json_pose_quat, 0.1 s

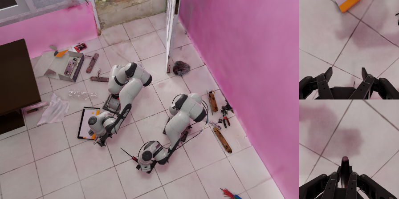R -500 -143 144, 2 16 -99, -99 17 1, 25. L -456 164 186, -4 -21 -98, 98 -21 1, 79. Camera -909 -379 2214, 41 17 -90, 39 -92 1
{"right": {"position": [-0.500, -0.143, 0.144], "rotation": [0.061, -0.641, 0.763, 0.056], "gripper": 0.025}, "left": {"position": [-0.456, 0.164, 0.186], "rotation": [0.071, 0.774, 0.623, -0.083], "gripper": 0.079}}

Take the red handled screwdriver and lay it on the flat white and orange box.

{"right": {"position": [-0.512, -0.113, 0.146], "rotation": [0.064, -0.654, 0.752, 0.056], "gripper": 0.000}, "left": {"position": [-0.493, 0.100, 0.200], "rotation": [0.099, 0.746, 0.649, -0.112], "gripper": 0.080}}
